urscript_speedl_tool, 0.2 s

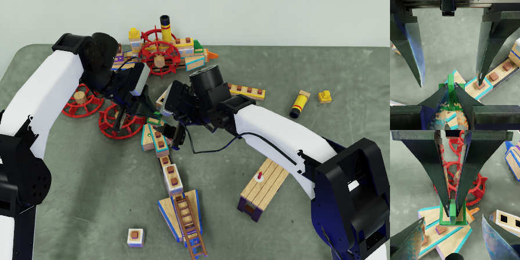R -76 583 457, -72 60 34, 26 -22 94, 59. L -97 573 459, 64 77 -1, -27 22 -94, 5. Camera 708, 0 81 58, 100 0 0

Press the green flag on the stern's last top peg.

speedl(in_tool([0.001, -0.001, 0.024, 0.00, 0.00, 0.00]), a=5) # right
rq_move(82) # right
speedl(in_tool([0.000, 0.000, 0.000, 0.00, 0.00, 0.00]), a=5) # left
rq_move(255) # left
